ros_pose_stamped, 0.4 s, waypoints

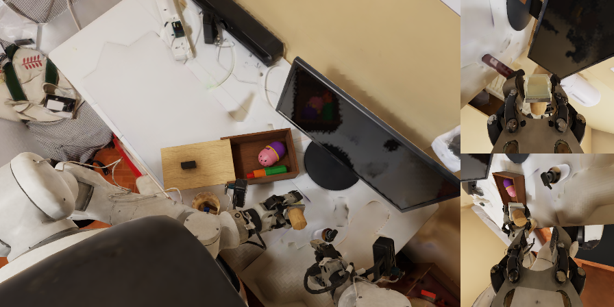R 349 -113 240, 14 47 -87, -36 -79 -49, 53. L 394 -3 177, 91 -25 -34, 42 42 81, 47. Camera 200 -2 1041, 17 22 -96, 79 -61 0
right_pose: {position: {x: 0.3487, y: -0.1130, z: 0.2399}, orientation: {x: -0.947, y: 0.197, z: -0.023, w: 0.252}}
right_gripper: {position: 0.0527}
left_pose: {position: {x: 0.3939, y: -0.0030, z: 0.1772}, orientation: {x: 0.495, y: 0.651, z: 0.215, w: 0.534}}
left_gripper: {position: 0.0470}

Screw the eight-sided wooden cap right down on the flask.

right_pose: {position: {x: 0.3504, y: -0.1154, z: 0.2384}, orientation: {x: -0.948, y: 0.198, z: -0.024, w: 0.249}}
right_gripper: {position: 0.0544}
left_pose: {position: {x: 0.4153, y: 0.0749, z: 0.2043}, orientation: {x: 0.576, y: 0.510, z: 0.397, w: 0.501}}
left_gripper: {position: 0.0045}
